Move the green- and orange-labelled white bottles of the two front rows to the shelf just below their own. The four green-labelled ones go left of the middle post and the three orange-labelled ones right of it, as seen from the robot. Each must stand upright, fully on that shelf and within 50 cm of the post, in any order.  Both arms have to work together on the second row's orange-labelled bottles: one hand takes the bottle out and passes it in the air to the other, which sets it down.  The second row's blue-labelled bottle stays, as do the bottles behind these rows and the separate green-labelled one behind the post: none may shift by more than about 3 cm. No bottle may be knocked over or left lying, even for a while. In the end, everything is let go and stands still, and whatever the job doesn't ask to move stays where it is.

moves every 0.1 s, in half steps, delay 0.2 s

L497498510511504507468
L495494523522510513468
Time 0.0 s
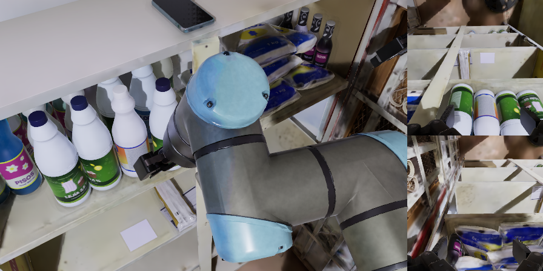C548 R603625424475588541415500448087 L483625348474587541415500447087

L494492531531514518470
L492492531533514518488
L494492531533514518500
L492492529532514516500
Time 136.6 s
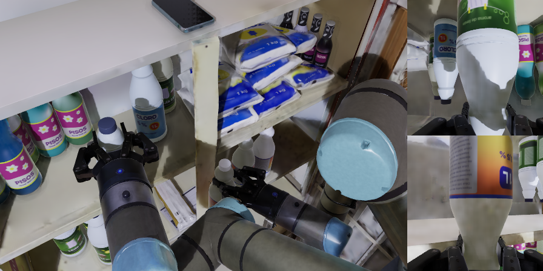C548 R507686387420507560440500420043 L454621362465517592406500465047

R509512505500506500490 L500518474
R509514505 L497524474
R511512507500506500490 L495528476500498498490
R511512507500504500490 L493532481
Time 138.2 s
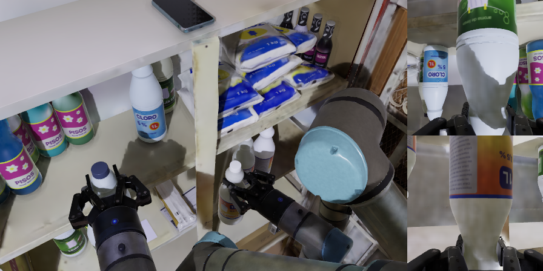C548 R515693391428507569431500428043 L448638351461517590408500460047

R508512511500506500490 L489536493500496500490
R507512509 L487536494
R507512509500506500490 L489536491
R507512507 L487536494500498498490
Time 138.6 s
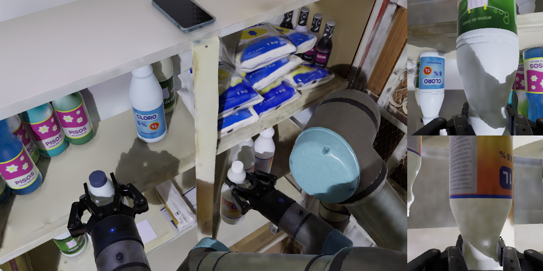C548 R517695393430507572428500430043 L446644350459517590409499459047

R508512511498504500490 L489534493
R504512512 L489536493
R504514514500504500490 L489536491498498498490
R502514514 L489536493
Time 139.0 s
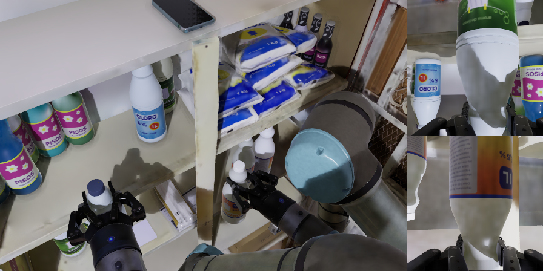C548 R518697395432507573427500432043 L444650349459517589409500458047

R504512514500506500490 L487536494498496498490
R504510512 L487536494
R504512512 L489534493
R501512510500502498490 L489536493500498500490
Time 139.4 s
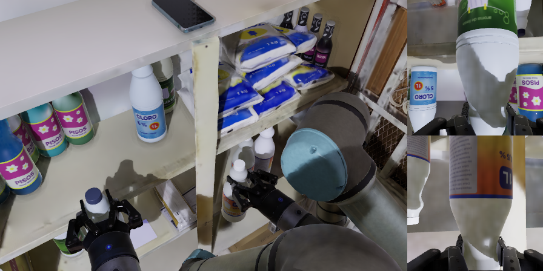C548 R518698397433507574425500433043 L442655348457517589410500457047

R500512514 L489536493
R498510514500504500490 L487536494500496500490
R498512514 L489536491
R498510512500504500490 L489534493
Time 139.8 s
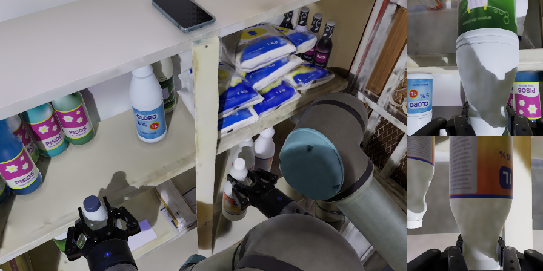C548 R519700400435507576424500435043 L440661347456517588410499455047

R500512512 L489536493500498498490
R500510514500504498490 L489534493
R500512512 L487534494500496498490
R498510514500504500490 L487534494
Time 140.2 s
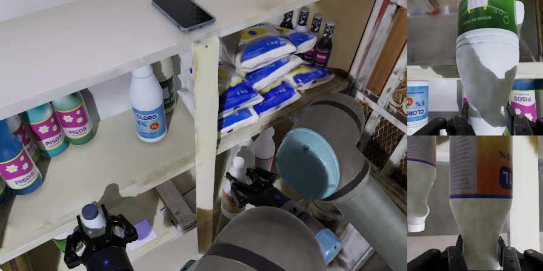C548 R518702402436507577423500436043 L438666346455517588411500454047

R498510514 L487534494
R496510515 L487534494500498498490
R496510515500502498490 L489534493
R496512515 L489534495500496500490
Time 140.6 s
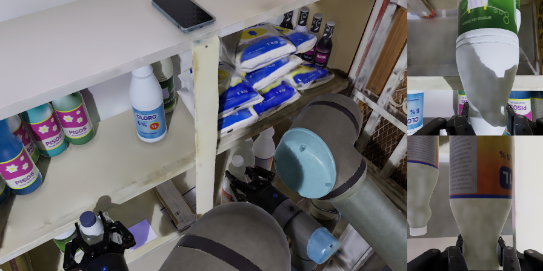C548 R518703404438507578422500438043 L436671345454517587412500453047

R498510514500504500490 L487534494
R498510514 L487534494
R498508512 L487534494500498498490
R496510513500502498490 L487534496
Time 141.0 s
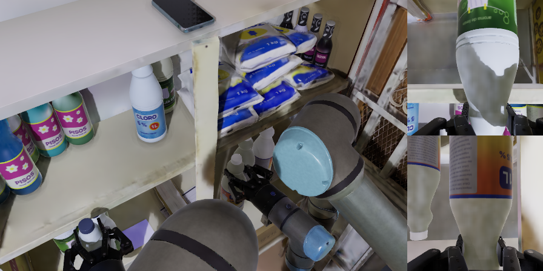C548 R518704407439507579421500439043 L434677344452517586413500451047

R496510513 L486534498
R496510515 L484532498498498500490
R496510513500502500490 L486534500
R494510515 L484534498500496498490
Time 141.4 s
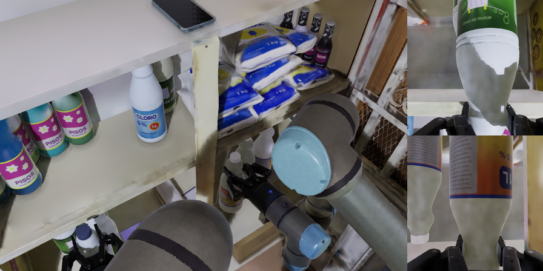C548 R517705409440507580420500440043 L431683343451517586413500451047

R494510515 L486534498
R494510513498502498490 L484532500
R496510515 L482530502498498500490
R496510513 L483530506
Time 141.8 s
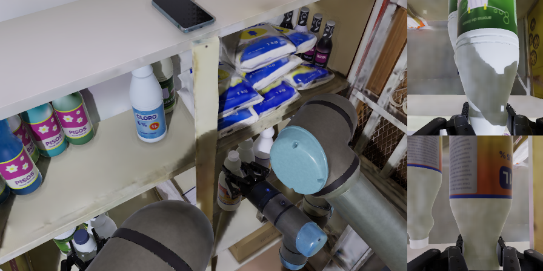C548 R516706412441507580419500441043 L428688343450517585414500449047

R494506513500502502490 L482530504
R494510513 L483532506500498498490
R496508515 L481530507
R496510513500502498490 L479528509
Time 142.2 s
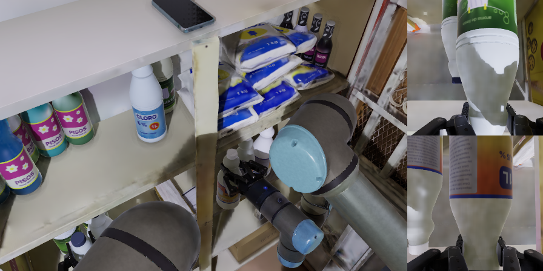C548 R515707415442507581418499442043 L425693344449517584414500448047

R496510515 L479526511
R494510515 L479528511500498500490
R494510513 L481528511
R494508515500502500490 L480526513
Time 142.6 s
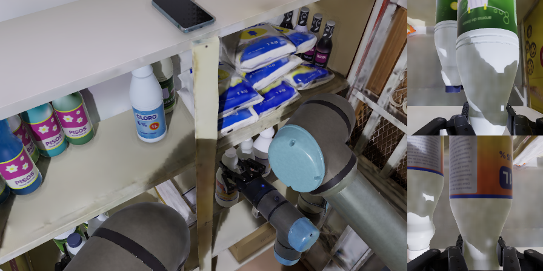C548 R514708417443507582418500443043 L422696346448517584415500448047

R494510513 L480522515
R494508513 L478522517
R494510513500502500490 L478524517
R494510515 L478524517
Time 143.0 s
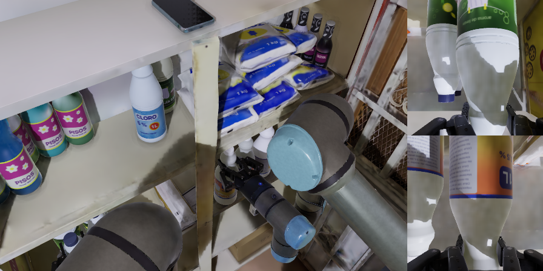C548 R513710419444507582417500444043 L418700349448517584415499447047

R496510515 L478522517
R496510513 L478518519
R496508513500502498490 L478518519
R494508513 L482518519500498498490
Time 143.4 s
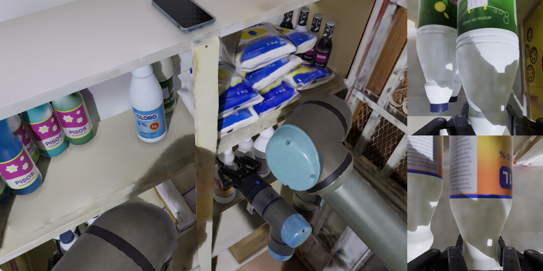C548 R512711422445507583417500444043 L414703352448517584415499447047

R495508511 L484516516
R493506509 L486514514
R497508508500502500490 L485512512
R497506506 L489514510
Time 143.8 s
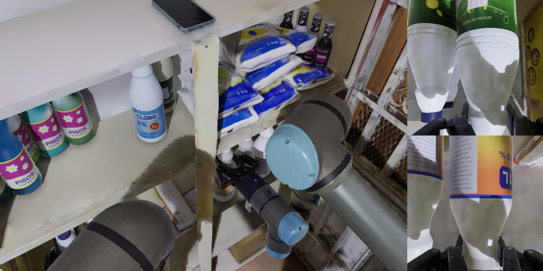C548 R512711424445507583416500445043 L411705355447517583416500446047

R499508504 L489512510
R496508503 L491512509
R496510503 L491510509
R497508505 L493512509
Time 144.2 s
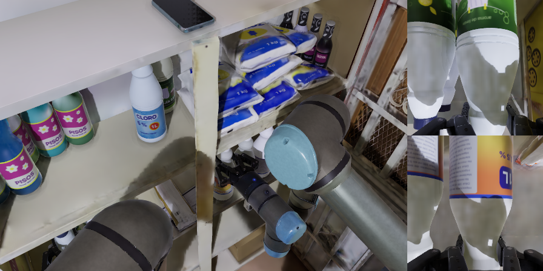C548 R511712425446506584416500446043 L408706357447517583416500446047

R499508504 L491510507
R499506504 L493510507
R498508502 L493508507
R498506502 L495510505
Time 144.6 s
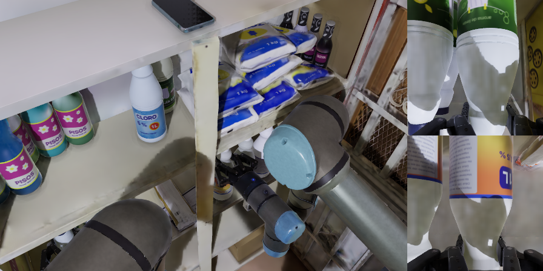C548 R511713426446507584416500446043 L407707359447517583416500446047

R498506502 L497508505
R500506502 L496510503
R500506502 L498510502
R500506500 L496512503
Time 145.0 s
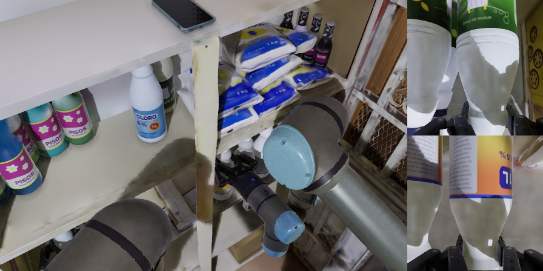C548 R511714426446507584416500446043 L406707359447517583416500446047

R498504500 L498510502
R498506500 L498510502
R500506500 L498510502
R500504498 L498510500
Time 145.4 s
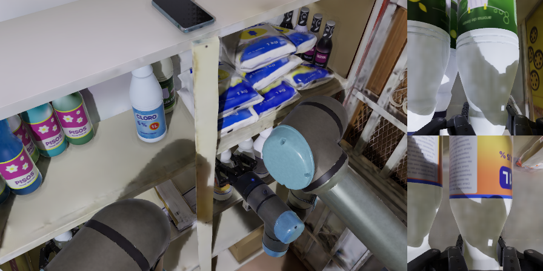C548 R511714426446507584416500446043 L406708360447517583416500446047

R500502498 L500510500
R500504500 L500512500
R500504500 L500512500
R500504500 L500510500
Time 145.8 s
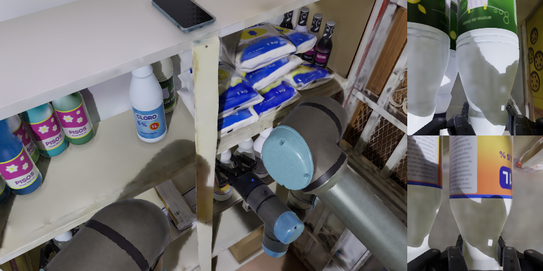C548 R511715426446507584416500446043 L405709360447517583416500446047

L500510500
L500508500
L500506500
L502504500
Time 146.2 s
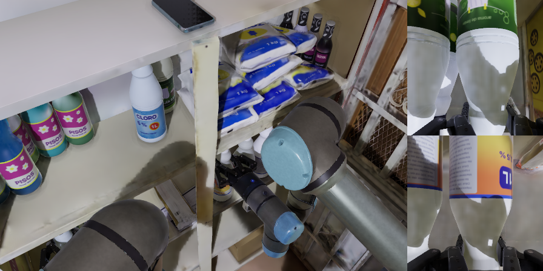C548 R511715426446507584416500446043 L405710360447517583416500446047

L502504500
L502504498
L500504498
hold
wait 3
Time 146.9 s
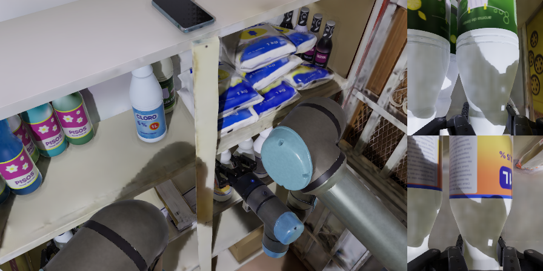C548 R511715426446507584416500446043 L405710360447517583416500446047

R500500500500502500522 L500500500500500500518
R500500500500502500522 L500498500500500500518
R500500500500502500522 L500498500500500500518
R498500498498500500518 L500500500500500500512
R505502489498500500507 L507500491
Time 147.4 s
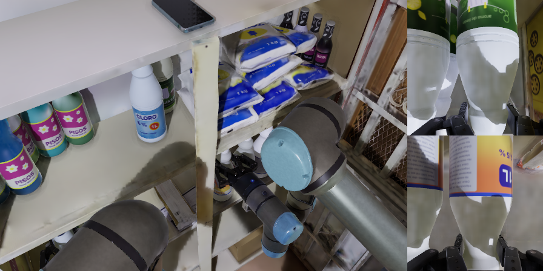C548 R511715427447506584415500447058 L405710360447517583416500446065

R511500478 L513500480
R518500471 L518502471
R518502471 L518500471
R518502471 L518500471
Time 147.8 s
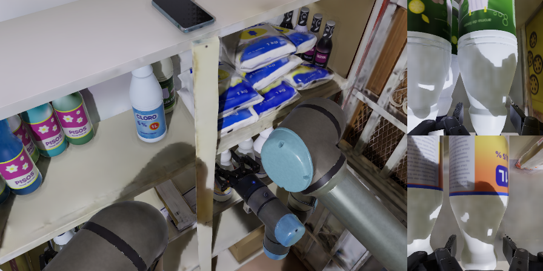C548 R512715424447507584415499447065 L407710357447517583416500446065

R518504471 L518500471
R517504474 L517500474
R517504476 L517498476
R517502474 L517498476
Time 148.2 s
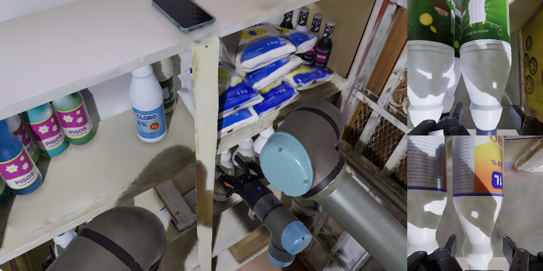C548 R515715419447507584415499447065 L410711352447517583416500446065

R519498473500500498522 L517494474500500500522
R519496473500500498522 L517492474500500500522
R517492476500500498522 L517490476500500500520
R510494483500500500510 L510494485500500500507
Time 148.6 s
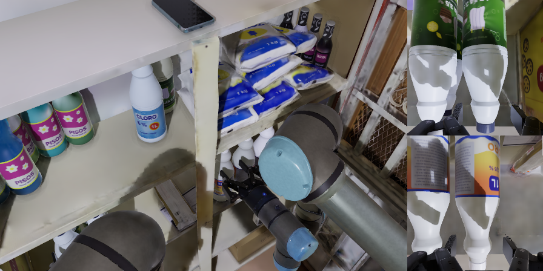C548 R518715415447507584416500446071 L413710349447517583416500446073

R508488485 L510488486
R510482485 L510482485
R514478482 L513476480
R512474484 L510474483
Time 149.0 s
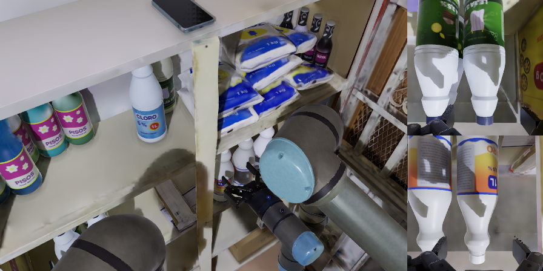C548 R520713411446507584416500446087 L415708345447517583416500446087

R508474487 L508472487
R508470487 L509470489
R509470489 L509472489
R509472489 L509474489
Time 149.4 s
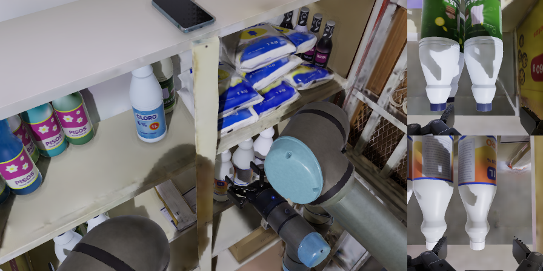C548 R522708409446507584416500446087 L416703343447517583416500446087

R503484494 L505484493
R501494496 L502494498
hold
hold
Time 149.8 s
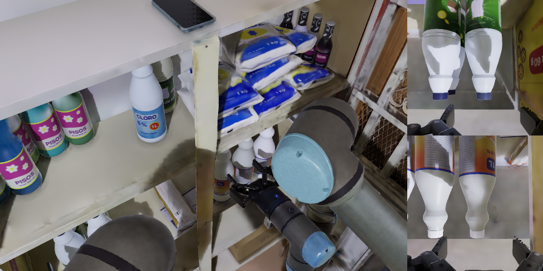C548 R523704407446507584416500446087 L418699341447517583416500446087

hold
hold
hold
hold
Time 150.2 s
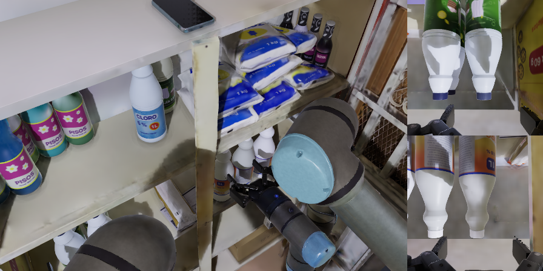C548 R523704407446507584416500446087 L418699341447517583416500446087

hold
hold
hold
hold
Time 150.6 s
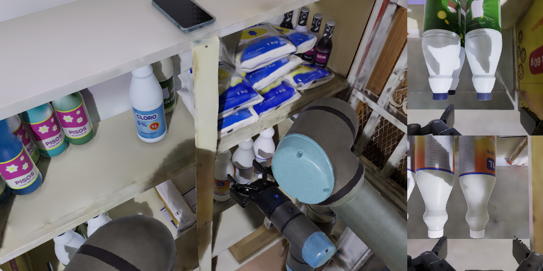C548 R523704407447507584416500446087 L418699341447517583416500446087

hold
hold
hold
hold
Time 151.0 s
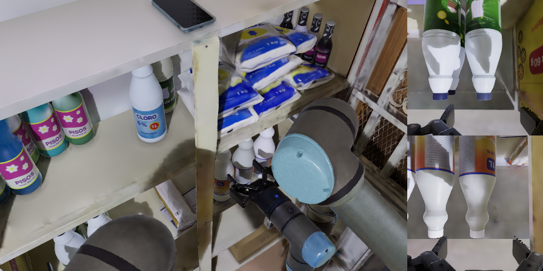C548 R523704407447507584416500446087 L418699341447517583416500446087

done
